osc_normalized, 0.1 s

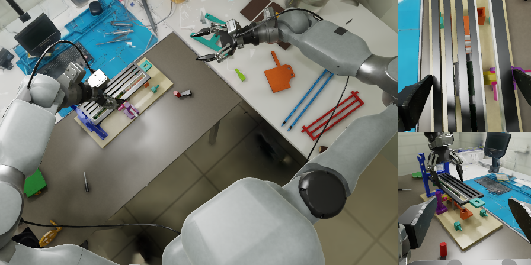R 527 -233 213, 41 90 -17, 91 -41 0, 80. L 587 48 103, 11 -48 -87, -98 -21 -1, 84. Camera 98 34 1074, 22 -14 -96, -55 -84 0

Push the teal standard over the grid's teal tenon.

[0.000, 0.000, 0.000, 0.000, 0.000, 0.000, -0.59, -0.001, 0.003, 0.001, 0.000, 0.000, 0.000, 0.13]
